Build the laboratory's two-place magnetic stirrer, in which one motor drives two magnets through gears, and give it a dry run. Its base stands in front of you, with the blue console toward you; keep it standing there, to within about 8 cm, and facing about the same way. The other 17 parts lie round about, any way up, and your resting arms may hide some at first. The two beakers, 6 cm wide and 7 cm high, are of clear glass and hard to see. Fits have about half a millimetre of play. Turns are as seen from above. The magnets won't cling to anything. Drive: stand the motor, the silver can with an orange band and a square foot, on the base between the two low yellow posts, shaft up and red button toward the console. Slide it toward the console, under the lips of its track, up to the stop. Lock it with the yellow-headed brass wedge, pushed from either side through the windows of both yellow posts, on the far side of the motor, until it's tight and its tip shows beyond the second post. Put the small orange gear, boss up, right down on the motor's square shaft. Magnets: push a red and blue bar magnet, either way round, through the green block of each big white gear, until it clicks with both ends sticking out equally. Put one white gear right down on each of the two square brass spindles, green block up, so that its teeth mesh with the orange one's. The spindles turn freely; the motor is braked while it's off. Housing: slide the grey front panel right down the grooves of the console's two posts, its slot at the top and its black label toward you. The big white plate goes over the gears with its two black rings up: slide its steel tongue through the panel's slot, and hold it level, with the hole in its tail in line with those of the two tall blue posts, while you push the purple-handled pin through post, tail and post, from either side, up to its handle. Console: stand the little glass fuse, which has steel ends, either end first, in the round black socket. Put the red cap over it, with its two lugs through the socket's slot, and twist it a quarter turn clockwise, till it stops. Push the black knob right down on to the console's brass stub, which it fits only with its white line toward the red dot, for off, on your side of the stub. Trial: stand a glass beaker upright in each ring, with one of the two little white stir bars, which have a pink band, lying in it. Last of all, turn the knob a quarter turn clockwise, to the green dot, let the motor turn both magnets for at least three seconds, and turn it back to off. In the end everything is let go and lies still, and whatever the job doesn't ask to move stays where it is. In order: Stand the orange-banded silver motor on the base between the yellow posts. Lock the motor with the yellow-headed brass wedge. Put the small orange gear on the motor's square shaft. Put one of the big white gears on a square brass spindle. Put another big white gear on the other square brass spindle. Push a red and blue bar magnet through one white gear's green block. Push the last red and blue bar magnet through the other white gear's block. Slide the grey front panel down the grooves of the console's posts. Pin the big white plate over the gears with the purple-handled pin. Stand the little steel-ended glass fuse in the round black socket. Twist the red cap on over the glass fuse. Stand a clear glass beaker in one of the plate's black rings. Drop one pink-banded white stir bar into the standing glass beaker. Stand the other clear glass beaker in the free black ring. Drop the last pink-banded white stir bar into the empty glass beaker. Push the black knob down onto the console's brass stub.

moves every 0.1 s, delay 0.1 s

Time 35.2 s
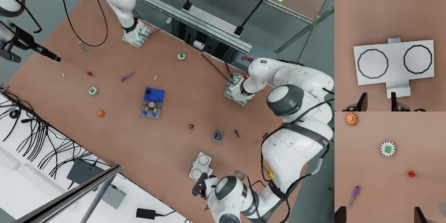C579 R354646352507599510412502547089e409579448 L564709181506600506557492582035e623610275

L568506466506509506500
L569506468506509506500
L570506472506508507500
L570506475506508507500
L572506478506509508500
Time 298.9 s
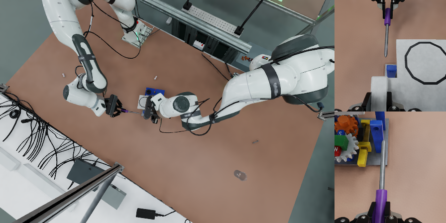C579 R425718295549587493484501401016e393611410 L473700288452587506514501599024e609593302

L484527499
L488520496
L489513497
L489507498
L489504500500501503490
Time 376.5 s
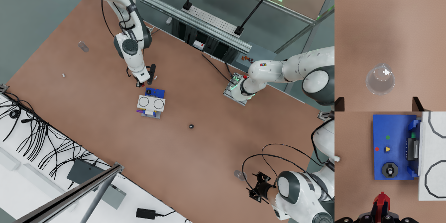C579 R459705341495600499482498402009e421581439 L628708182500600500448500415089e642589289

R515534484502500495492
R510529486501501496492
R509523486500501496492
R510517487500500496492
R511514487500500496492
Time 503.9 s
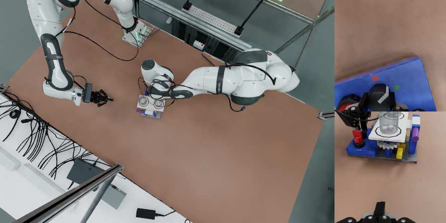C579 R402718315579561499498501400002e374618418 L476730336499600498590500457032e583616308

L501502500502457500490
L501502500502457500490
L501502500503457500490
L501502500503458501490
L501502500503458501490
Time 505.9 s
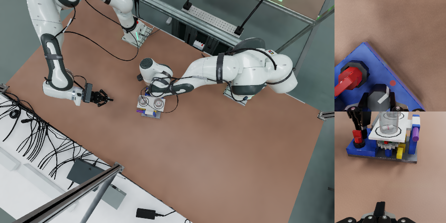C579 R402718315579561499498501400002e374618418 L476730336500600497578502563032e582612317

L503496500
L503495500
L503495500
L503495500501500500514
L503495500501500500508
L503495500501500500508
L503495500
L505494501
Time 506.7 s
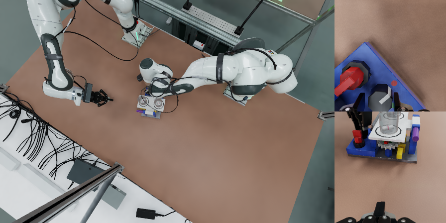C579 R402718315579561499498501400002e374618418 L475730336499600496577503563041e582612317

L505494502
L505494502
L505494501
L505496500
L504497499
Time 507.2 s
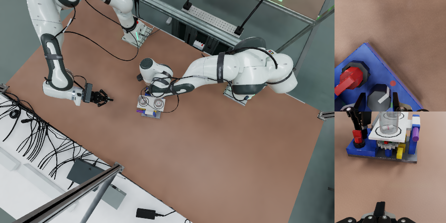C579 R402718315579561499498501400002e374618418 L476729337499600498577502564040e582612317

L503499499
hold
hold
hold
hold
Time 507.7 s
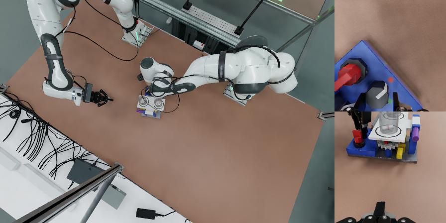C579 R402718315579561499498501400002e374618418 L477728336500600497578502563040e583610317

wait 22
L499491501
L499480501
L500465503
L502453503
L506439507
L510430510
L513430511
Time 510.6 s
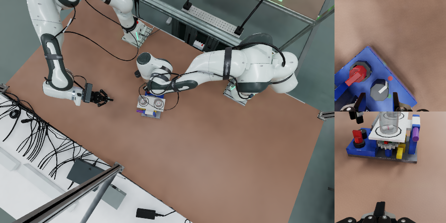C579 R402718315579561499498501400002e374618418 L475716339500600500577500563040e585607318

L514434511
L512456506
L510476500
L507492497
L506500496
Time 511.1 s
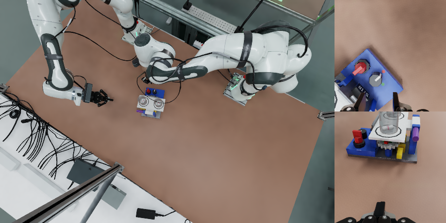C579 R402718315579561499498501400002e374618418 L477697343499600498578501563040e591599321

L506501496
L506501496
L505501497
L504499497
L503498498
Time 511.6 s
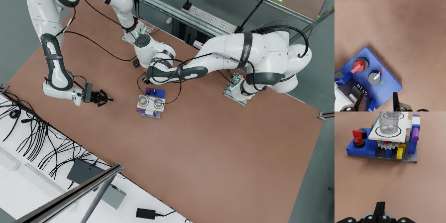C579 R402718315579561499498501400002e374618418 L478698343501600498578501563040e591599321

L501496498
L501496499
L500497499
hold
hold
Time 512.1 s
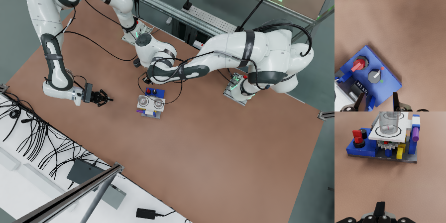C579 R402718315579561499498501400002e374618418 L479697342500600497578502563040e592598321

L499502500
L499502500
hold
hold
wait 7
R500500500500501500540 L499500501501500500540
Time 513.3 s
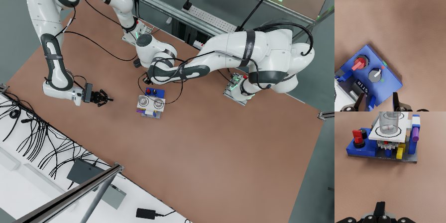C579 R402718315579561499498501400002e374618418 L479697342500600497578502563040e593598322

R500500500500501500540 L499500501501500500540
R500500500500501500540 L499500501501500500540
R500500500500500500540 L499500500500500500536
R500500500500500500540 L499500500500500500523
R500500500500500500540 L499500500500500500511
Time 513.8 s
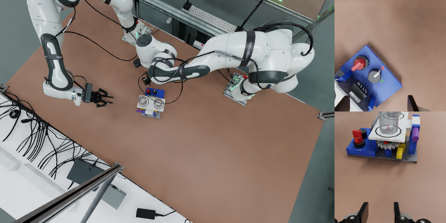C579 R402718315579561499498501400044e374618418 L479697342500600498577502563083e593598322

R500500500500500500539
R500500500500500500527
R500500500500500500515
hold
hold
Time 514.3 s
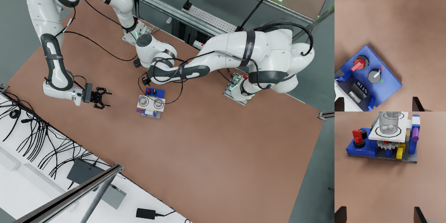C579 R402718315579561499498501400089e374618418 L479697342500600498577502563089e593598322

hold
hold
hold
hold
hold
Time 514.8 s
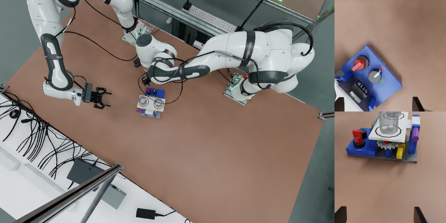C579 R402718315579561499498501400089e374618418 L479697342500600498577502563089e593598322

hold
hold
hold
hold
hold
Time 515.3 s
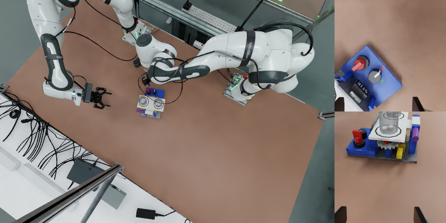C579 R402718315579561499498501400089e374618418 L479697342500600498577502563089e593598322

hold
hold
hold
hold
hold
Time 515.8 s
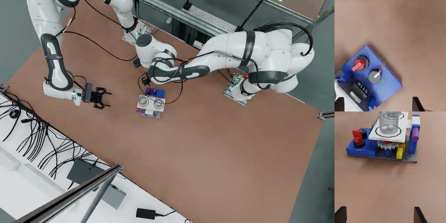C579 R402718315579561499498501400089e374618418 L479697342500600498577502563089e593598321

done
